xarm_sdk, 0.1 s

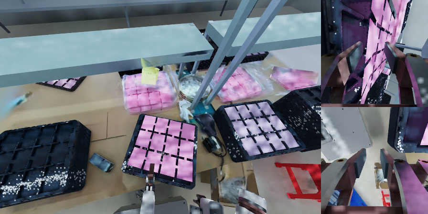R 334 -219 151, -1 1 -100, 94 -34 -1, 27. L 496 -51 147, 86 -18 -48, 49 -2 87, 41. Base. Camera 466 -68 772, 51 -10 -85, -14 -99 3
right.set_servo_cartesian([334.3, -218.8, 151.0, -179.5, -0.2, 70.2])
right.set_gripper_position(295)
left.set_servo_cartesian([496.2, -51.3, 147.0, 119.0, 3.9, 80.3])
left.set_gripper_position(441)
base.move(0.0, 0.0, 0.0)

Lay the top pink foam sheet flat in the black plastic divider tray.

right.set_servo_cartesian([334.4, -218.9, 150.8, -179.5, -0.1, 70.1])
right.set_gripper_position(284)
left.set_servo_cartesian([494.5, -49.1, 152.8, 123.8, 3.6, 81.2])
left.set_gripper_position(480)
base.move(-0.2, -0.1, 0.0)
